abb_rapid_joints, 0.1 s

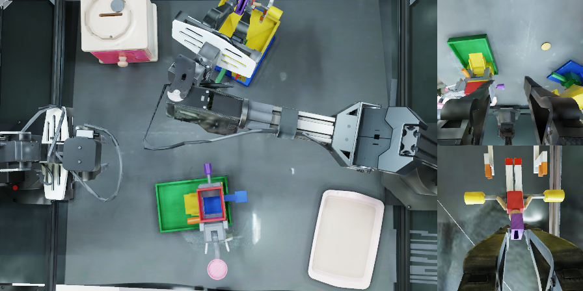R joints -10 43 -49 -68 109 -86, 276 -23 284, 82 -44 -38, 48 88 2, 13. L joints 4 -43 44 -1 61 4, 19 235 222, 1 -49 -87, 100 1 1, 36. Camera 6 -4 876, 5 3 -100, 1 -100 -3
T_ROB_R: MoveAbsJ [-10.3,43.3,-48.7,-67.7,108.8,-86.1], vmax, fine, tool0;
T_ROB_R: g_MoveTo 12.8;
T_ROB_L: MoveAbsJ [4.4,-43.3,43.7,-0.6,60.5,3.5], vmax, fine, tool0;
T_ROB_L: g_MoveTo 36.4;

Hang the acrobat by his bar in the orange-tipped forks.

T_ROB_R: MoveAbsJ [-10.2,44.0,-48.3,-68.1,108.7,-85.9], vmax, fine, tool0;
T_ROB_R: g_MoveTo 0.0;
T_ROB_L: g_MoveTo 37.0;
